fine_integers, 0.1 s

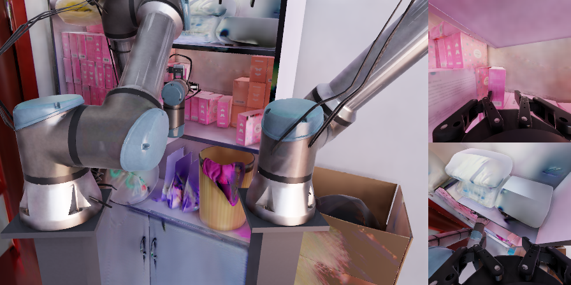R 377 -163 450, 52 1 -85, -2 -100 -3, 88. L 738 -27 156, 99 -15 -6, -15 -99 0, 59. Camera -564 -3 373, 93 -12 -35, -11 -99 5
37687,-16333,44963,-30048,366,-8419,8756,73769,-2685,15590,22052,-1578,20834,5888

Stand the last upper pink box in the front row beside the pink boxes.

37687,-16333,44965,-30047,366,-8420,8760,74239,-604,16307,21847,-1960,20671,5894
